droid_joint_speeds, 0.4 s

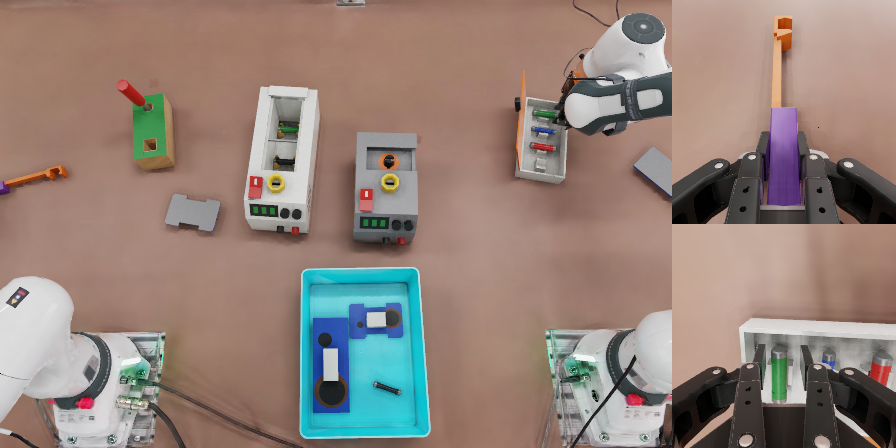R joints -7 25 8 -127 -16 159 117, 579 -501 44, 13 -3 -99, -97 19 -13, 31. L joints 62 46 -6 -98 -33 107 150, 410 866 18, 21 -71 -67, -96 -28 0, 24. Camera -38 27 1054, 32 1 -95, -1 -100 -1

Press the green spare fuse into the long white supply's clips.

[0.01, 0.03, -0.02, 0.01, -0.01, 0.02, 0.01, 0.64, 0.00, 0.00, 0.00, 0.00, 0.00, 0.00, 0.00, 1.00]
